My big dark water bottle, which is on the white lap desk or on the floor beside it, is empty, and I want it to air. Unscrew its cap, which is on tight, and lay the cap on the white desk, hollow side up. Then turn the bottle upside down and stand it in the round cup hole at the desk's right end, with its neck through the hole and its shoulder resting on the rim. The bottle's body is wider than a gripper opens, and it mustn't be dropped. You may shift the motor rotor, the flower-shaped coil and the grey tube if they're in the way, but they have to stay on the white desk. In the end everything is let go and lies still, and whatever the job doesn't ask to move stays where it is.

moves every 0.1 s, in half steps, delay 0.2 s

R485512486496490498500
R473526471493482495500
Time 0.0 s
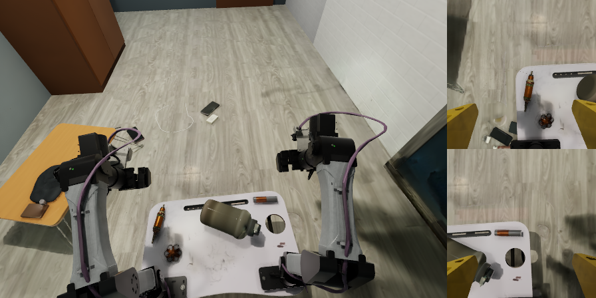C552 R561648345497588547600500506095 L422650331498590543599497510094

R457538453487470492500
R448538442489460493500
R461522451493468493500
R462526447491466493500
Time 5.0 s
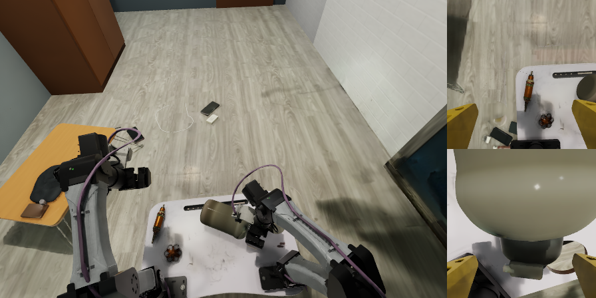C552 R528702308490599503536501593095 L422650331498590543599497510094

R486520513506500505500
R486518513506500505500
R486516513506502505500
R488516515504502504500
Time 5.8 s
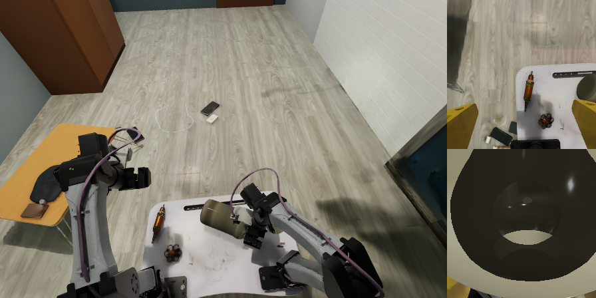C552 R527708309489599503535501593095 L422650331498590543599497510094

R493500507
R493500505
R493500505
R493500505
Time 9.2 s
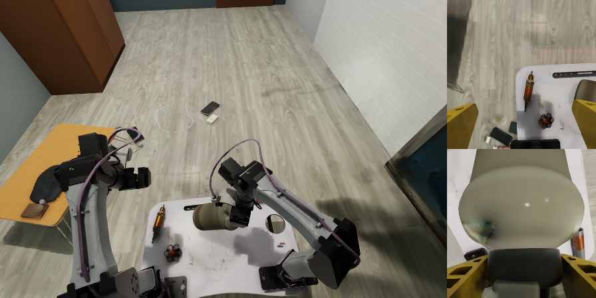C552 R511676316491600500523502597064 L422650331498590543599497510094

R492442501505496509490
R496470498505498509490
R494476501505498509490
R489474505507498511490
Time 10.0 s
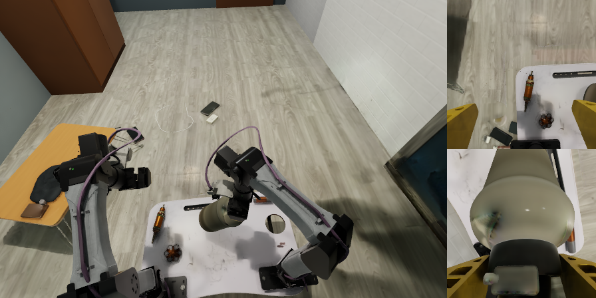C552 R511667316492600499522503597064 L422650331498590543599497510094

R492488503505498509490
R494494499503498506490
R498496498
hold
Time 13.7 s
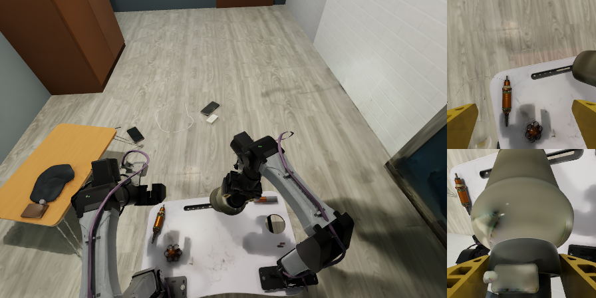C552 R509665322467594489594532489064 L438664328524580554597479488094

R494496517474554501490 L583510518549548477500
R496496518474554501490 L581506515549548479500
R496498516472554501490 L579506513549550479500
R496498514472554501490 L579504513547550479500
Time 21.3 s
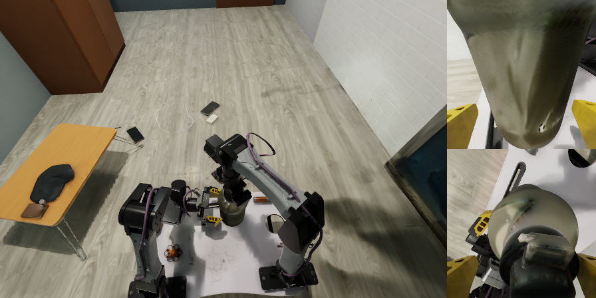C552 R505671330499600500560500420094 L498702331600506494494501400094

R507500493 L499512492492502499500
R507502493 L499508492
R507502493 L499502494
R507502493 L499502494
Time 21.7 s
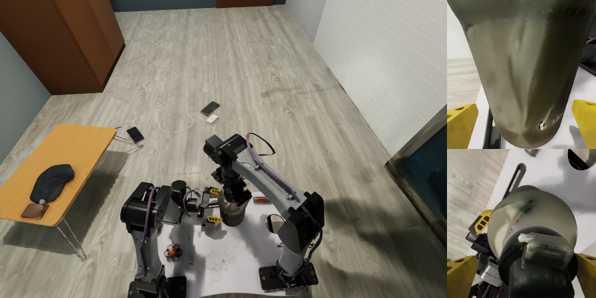C552 R506671330500600500561500421094 L498703331600506493493498400094

R505500493 L498504496
R505500493 L498504498
R505498494
R505498494
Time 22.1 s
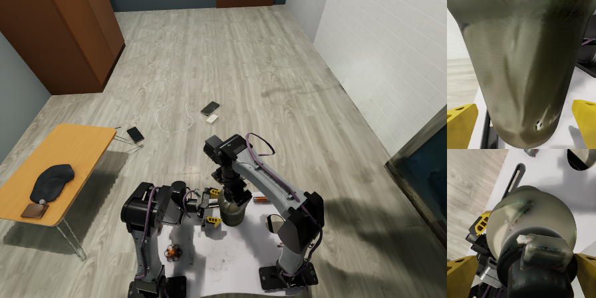C552 R506671330500600499561499421094 L498703330600506493493498400094

R505498494
R505498494
R505498494
R503498494
R503498494
R503498494
R502498496
R502500496
R502500496
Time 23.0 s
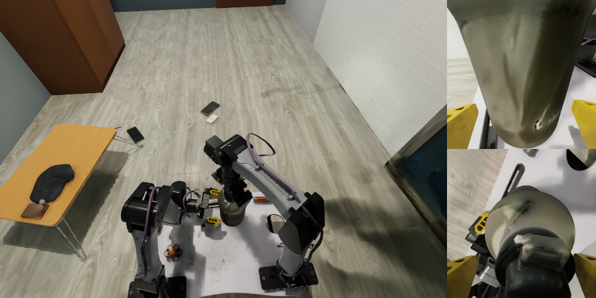C552 R506671329500600499561499421094 L498703330600506493493497400094

R502500496
R502500496
R502500496
R502500496
R502500496
R502500496
R507500491498500498460
R512500487498500498460
R509500489498500498460
R505500494498500500460
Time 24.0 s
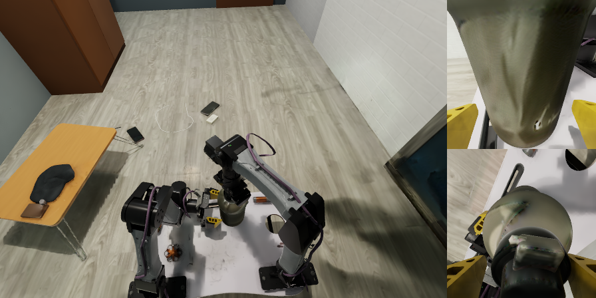C552 R507671328501600499561499421065 L498703330600506493493497400094

R505500494498500498460
R505500494498500498460
R505500494498488498490 L510500499502504500500
R505500494498480498490 L518500500500506500500
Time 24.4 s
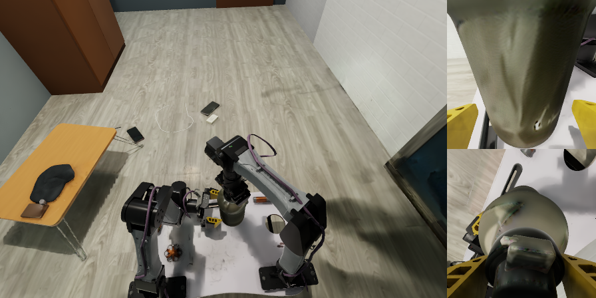C552 R507671328500600499561499421065 L498703330600506493493497400094

R505500494498474498490 L522498501502508500500
R505500494498476498490 L519496506502506500500
R505500494498482498490 L517494508502506500500
R505500494498488500490 L520494504502506500500
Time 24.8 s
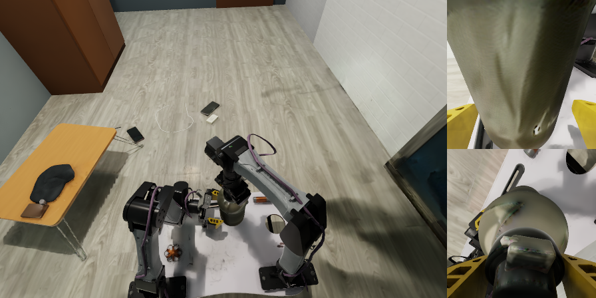C552 R507671328501600499567499426065 L500704329599506490490496401094

R505500494498492500490 L524496503502508500500
R503500494496492500490 L524496501502508498500
R501500494496492500490 L520496500502508498500
R498500496498494500490 L516496502502506500500
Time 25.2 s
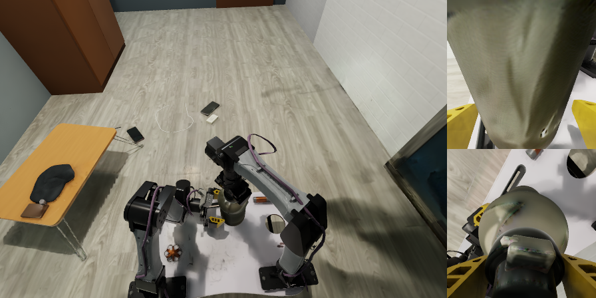C552 R508671328502600500569499428065 L501704330599506488488497401094

R496500498 L514494502
R496500498 L514494502
R496500498 L510494501
L508492501
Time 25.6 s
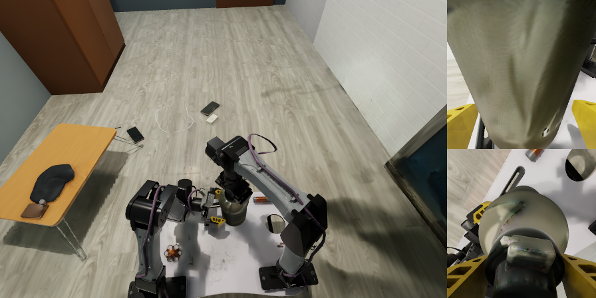C552 R508671328502600499571498430065 L502705329599506486486496401094

L506490503
L504490502
L502490502
L502490502
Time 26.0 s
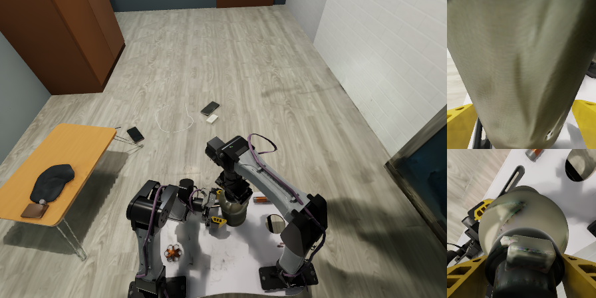C552 R508671328502600499571498430065 L503705329599507485486495401094

L502490502
L500492502506500497500
L500494502
L500494502
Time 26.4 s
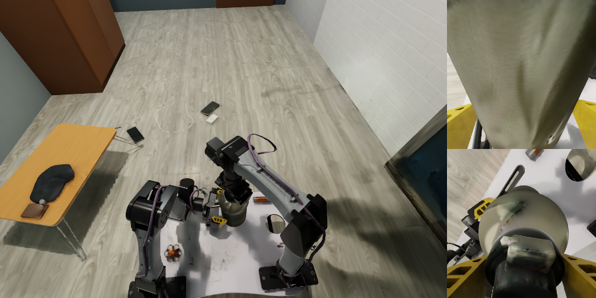C552 R508671328502600499572498430065 L503704329599507485485495401095

hold
hold
L498504502
L498506502
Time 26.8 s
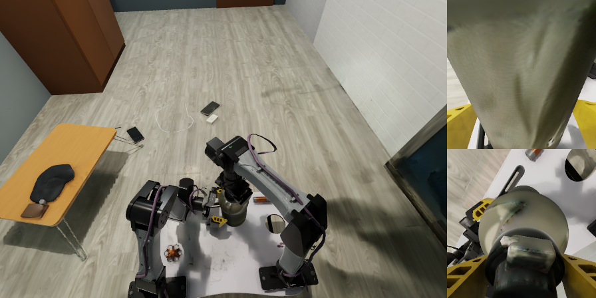C552 R508671328502600499571498430065 L504703329599506485485499401095

L498508502
L498508502
L498508502498498502486
L498508500496498502486
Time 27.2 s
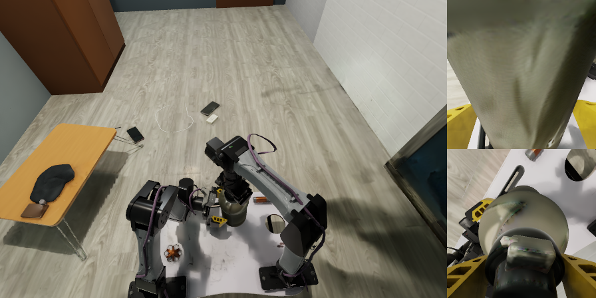C552 R508671328503600499571498430065 L504703329599505485485499401095

L500508500496498502486
L500508500
L500508500
R498500502500456502490 L500506500
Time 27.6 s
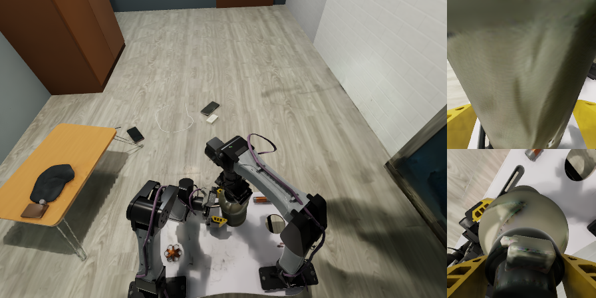C552 R508671328502600499571498430065 L504703329599505485485499401095

R498500502500410502490 L500506500
R498500502500370502490 L500506500
R498500502500346502490 L498506500
R498500502500336502490 L500506500
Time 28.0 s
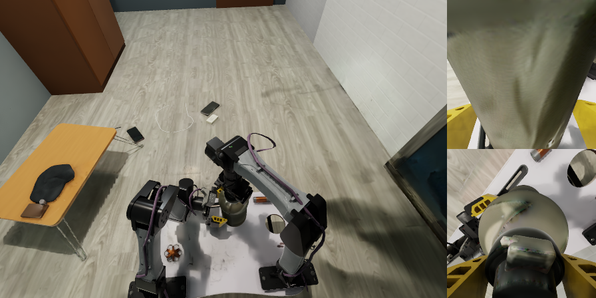C552 R508671328503600499587497450065 L504703329599505485485499401095

R498500502500334502490 L500506500
R498502504500332502490 L500506498
R498502504500332502490 L498506500
R496502504500330502490 L498506500
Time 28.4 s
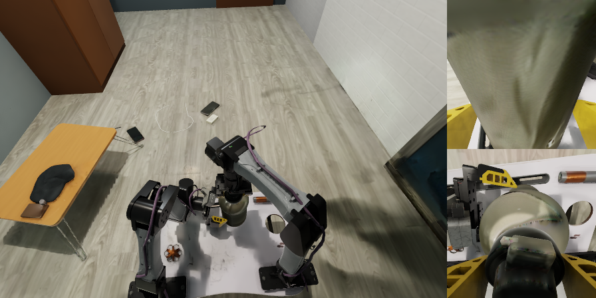C552 R508671328503600499597498523065 L504703329599505485485500401095

R496502504500330502490 L500506500
R496502504500330502490 L500506498
R496502504500330502490 L500506500
R494508503500328502490 L500504500
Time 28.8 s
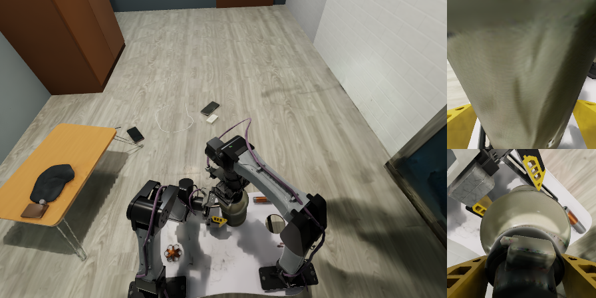C552 R508670328503600500553499585065 L504703329599505485485500401095

R492512501498328502490 L500504500
R492512501498328502490 L500504500
R492512501498328502490 L500504500
R492514501498326502490 L500504500
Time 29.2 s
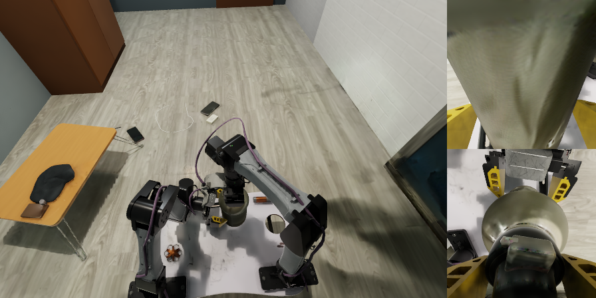C552 R508669328502600500479500598065 L504703329599505485485500401095

R494514501498326502490
R492514501498370502490
R492514499498416502490
R494514499498454502490
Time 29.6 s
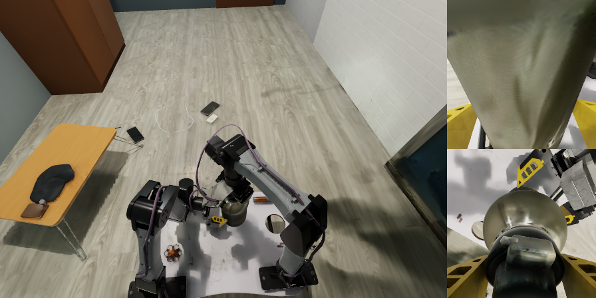C552 R508669328502600501418501557065 L504703329599505485485500401095

R494514499498474502490
R494514499498484502490
R494514499498490502490
R494512499498494502490
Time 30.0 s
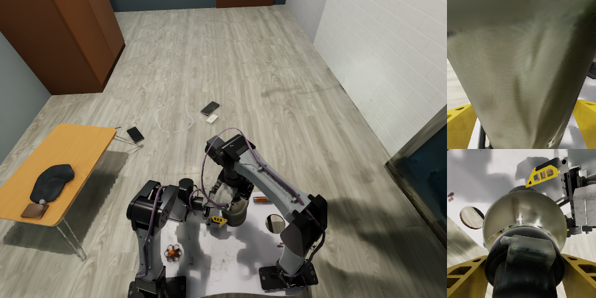C552 R507669328502600500409502542065 L504703329599505485485500401095

R494506499
R494502499
R494502499
R494502499
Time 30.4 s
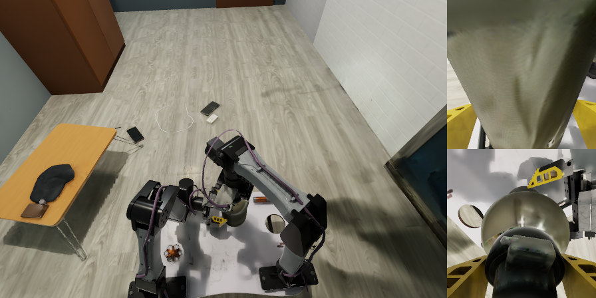C552 R507671328502600500408502539065 L504703329599505485485500401095

R494500499
R494500499
R494500499
R494500499
R494500499
R494500499
R494500499
R496496500
R498490500
R498486500502502504490
R498482500503502506490
R498482502505502507490
R498482502505500507490
R498482502505500507490
R498482502505500507490
R498482502505500507490
R498482502505500507490
R498484502505500507490
R498484502503500506490
R498490502
R500496502 L500504502
L500504502
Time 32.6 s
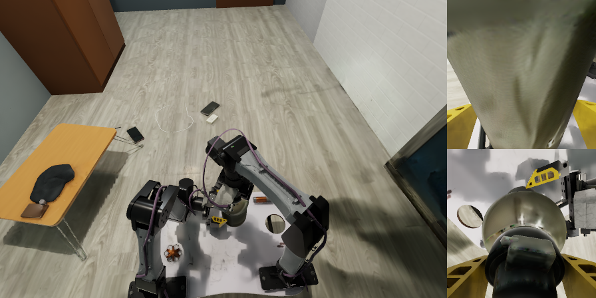C552 R507668327499600501408499540065 L504703329599505484484500401095

R500502504 L500504502
R500502504 L500504502
R500502504 L500504502
R500502504 L500504502
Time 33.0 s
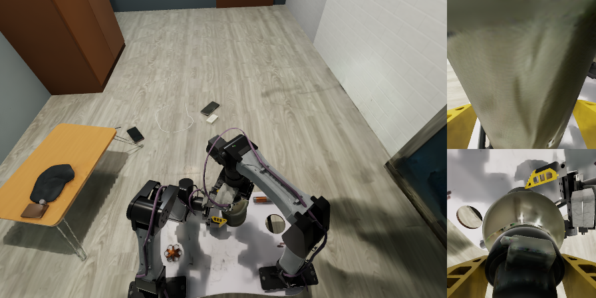C552 R507668327499600501408499540065 L504703329599505484484501401094

R500502504
R500502504
R500502504 L500504500
hold
R500502504502500498531 L500504502
R500502504502500498531 L500504502
R500502504502500498527
R511502509505502493500
R515502510505502491500
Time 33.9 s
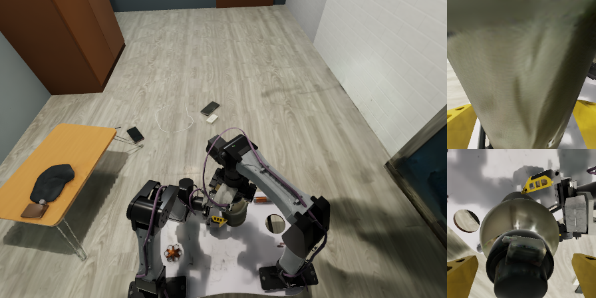C552 R505668326495600499408496540094 L504703329599505485485499401094

R515502510505502489500
R517504508518500480500
R515506506530500469500
R512506503540500466500
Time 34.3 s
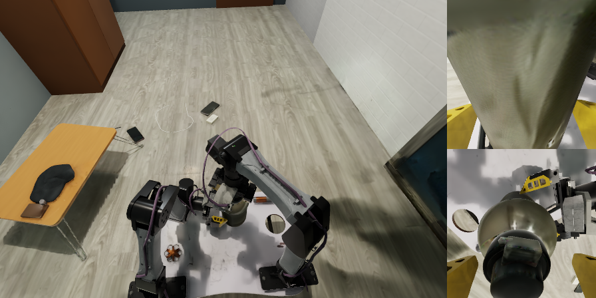C552 R506669327499600503408498538094 L504703329599505485485499401094

R513504508548502467500
R514498518555504474500
R511494527563504479500
R506494531566502486500
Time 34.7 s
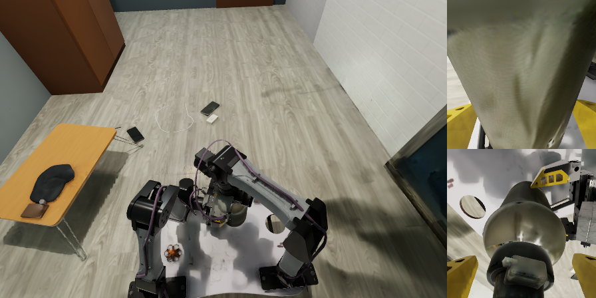C552 R506671324515597517406509534094 L504703329599505485485499401094

R502492532568500488500
R498488534567498492500
R496484536569496494500 L498502498
R494484534569494496500
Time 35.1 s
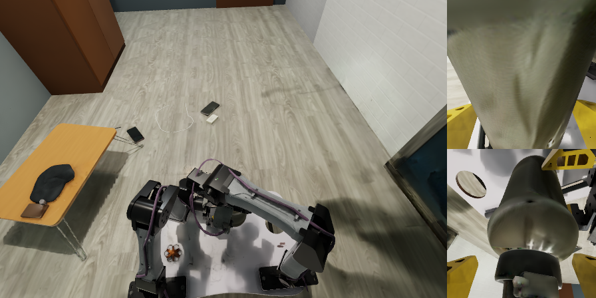C552 R508672324525587542406511532094 L504703329599505485485499401094

R494482532569490496500
R492478531569490496500
R492474531571490498500 L498502498
R491472529572490500500 L498502498
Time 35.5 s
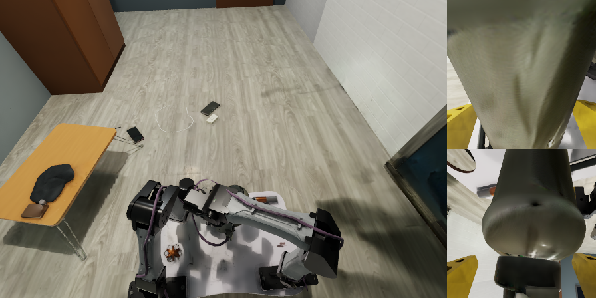C552 R509672325526568568404512526094 L504703329599505485485499401094

R491472527572492502500
R491472523572494502500 L498502498
R492470521572496502500 L498502498
R492468519574498505500
